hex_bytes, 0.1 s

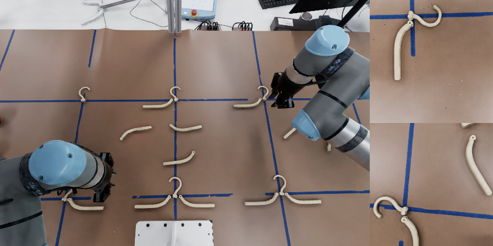R 347 665 345, 1 100 0, 12 0 -99, 32. L -217 666 61, -1 100 0, 0 0 100, 32. Camera 798, 2 93 36, 100 -2 0

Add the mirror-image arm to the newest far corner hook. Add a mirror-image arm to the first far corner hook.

82081D7DE8008007F6A357BF8387E0800800800A35
